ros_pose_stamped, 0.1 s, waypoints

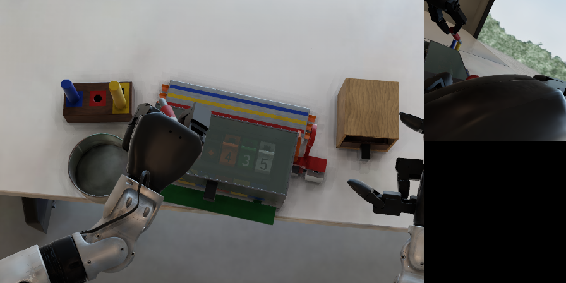R 315 -190 164, 54 84 11, 72 -52 47, 95, tips -32 21 133, -36 130 126, -56 38 53. L 333 88 156, 53 -6 -85, 58 -71 41, 17, tips 28 71 126, 29 95 124, 58 42 50. Camera 44 21 1020, 30 2 -95, 5 -100 0
right_pose: {position: {x: 0.3151, y: -0.1901, z: 0.1640}, orientation: {x: -0.490, y: -0.454, z: -0.720, w: 0.188}}
right_gripper: {position: 0.0950}
right_thumb: {thumb_x: -0.0324, thumb_y: 0.0211, thumb_z: 0.1327}
right_index: {index_x: -0.0365, index_y: 0.1295, index_z: 0.1261}
right_middle: {middle_x: -0.0561, middle_y: 0.0383, middle_z: 0.0529}
left_pose: {position: {x: 0.3328, y: 0.0882, z: 0.1559}, orientation: {x: 0.891, y: 0.359, z: 0.245, w: 0.131}}
left_gripper: {position: 0.0168}
left_thumb: {thumb_x: 0.0282, thumb_y: 0.0713, thumb_z: 0.1263}
left_index: {index_x: 0.0289, index_y: 0.0950, index_z: 0.1235}
left_middle: {middle_x: 0.0583, middle_y: 0.0424, middle_z: 0.0504}

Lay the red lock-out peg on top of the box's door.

left_pose: {position: {x: 0.3308, y: 0.0732, z: 0.1496}, orientation: {x: 0.909, y: 0.281, z: 0.288, w: 0.106}}
left_gripper: {position: 0.0000}
left_thumb: {thumb_x: 0.0282, thumb_y: 0.0714, thumb_z: 0.1263}
left_index: {index_x: 0.0290, index_y: 0.0952, index_z: 0.1236}
